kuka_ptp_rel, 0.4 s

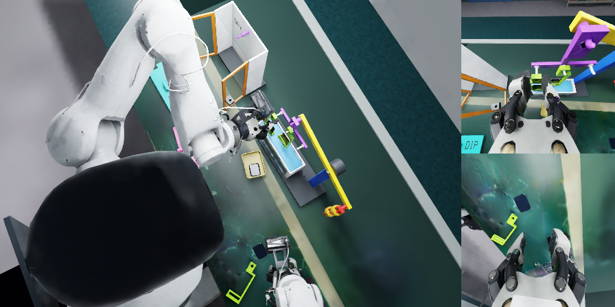R joints 48 -45 -80 -126 -10 -2 22, 283 -230 107, 9 24 -97, 95 -32 0, 50. L joints -35 -66 59 -132 -94 37 74, 446 175 257, 90 6 -44, 6 -100 -1, 19. Camera 187 -75 1213, 10 21 -97, 90 -45 0

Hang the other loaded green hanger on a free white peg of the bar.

R: GRIP(49.1)
L: PTP_REL {A1 -0.86, A2 -0.94, A3 0.78, A4 1.94, A5 1.00, A6 -1.11, A7 -2.77}
L: GRIP(0.0)
